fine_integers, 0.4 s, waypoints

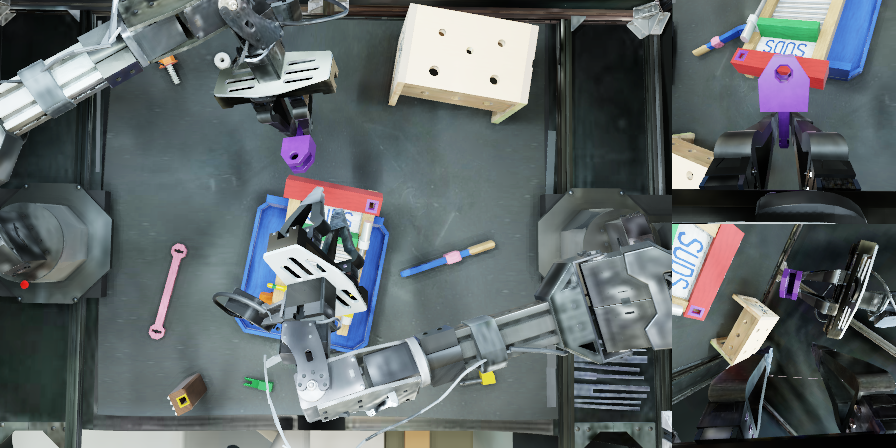R 46 -2 294, 83 -2 -55, 49 49 72, 40. L 155 36 209, -39 -32 -86, -5 94 -33, 9. Camera -4 -1 859, 5 -2 -100, 1 -100 2
4554,-202,29434,11280,19082,5732,3989,15481,3561,20884,-204,-26921,4685,930

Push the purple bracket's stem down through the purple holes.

4580,-267,29715,11328,19115,5798,3948,13740,1379,23326,1220,-25426,5975,0
